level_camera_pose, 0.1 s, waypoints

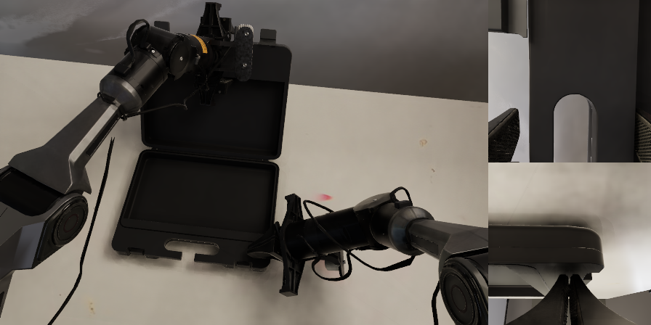R 22 692 296, -75 65 8, -10 0 -99, 0. L -29 552 609, 37 64 67, -8 74 -67, 77. Camera 736, 0 82 57, 100 0 0
R505673324425565508490500401000 L493638402537564567492574433077

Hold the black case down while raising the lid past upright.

R508678323429570507489499401000 L491639402536566566491573433076
